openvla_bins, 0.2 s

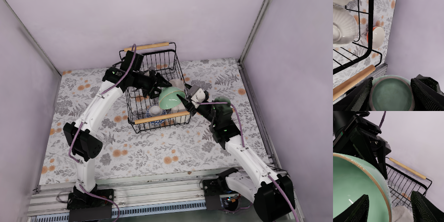R 69 -76 819, -70 -60 38, 67 -74 6, 46. L -2 -94 860, 83 17 53, 51 -62 -60, 46. Camera 1000, -2 -49 -87

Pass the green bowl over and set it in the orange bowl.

128 128 128 128 128 128 126 128 128 128 128 128 128 0
